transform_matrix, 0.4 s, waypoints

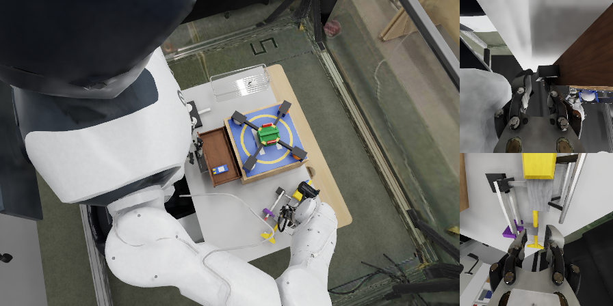R 359 -302 67, -9 10 -99, 58 -80 -14, 35. L 101 18 101, 10 -64 -76, 100 6 8, 23. Camera 145 -257 1072, 8 25 -96, 95 -32 0
right matrix: 0.810 0.578 -0.093 0.359 0.586 -0.804 0.100 -0.302 -0.017 -0.135 -0.991 0.067; gripper: 0.035
left matrix: 0.005 0.995 0.096 0.101 0.768 0.057 -0.638 0.018 -0.640 0.077 -0.764 0.101; gripper: 0.023

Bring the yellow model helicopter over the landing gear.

right matrix: 0.809 0.580 -0.091 0.356 0.587 -0.803 0.099 -0.297 -0.015 -0.134 -0.991 0.035; gripper: 0.034
left matrix: 0.006 0.995 0.097 0.101 0.768 0.057 -0.638 0.018 -0.641 0.078 -0.764 0.101; gripper: 0.024
